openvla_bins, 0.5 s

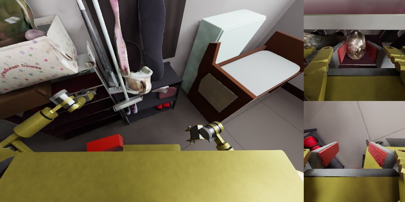R 297 292 867, -16 43 89, -2 90 -44, 71. L -511 -64 843, -33 -28 90, 91 -34 23, 47. Base. Camera 596, 0 -55 -83

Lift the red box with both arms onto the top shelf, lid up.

128 128 128 128 128 128 220 127 130 127 132 126 127 209 128 128 128
